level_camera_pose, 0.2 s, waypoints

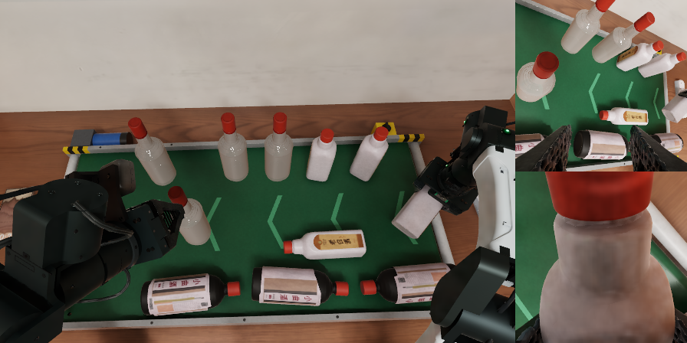R 362 689 307, -1 99 12, 75 9 -66, 58. L -143 464 181, 36 67 65, 86 -51 6, 43. Camera 843, -2 88 48, 100 2 0
R590672327499599512575509434058 L464616295536567565586449506043

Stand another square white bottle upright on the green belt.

R589668329508596526581509441018 L464616295536567565586449506044
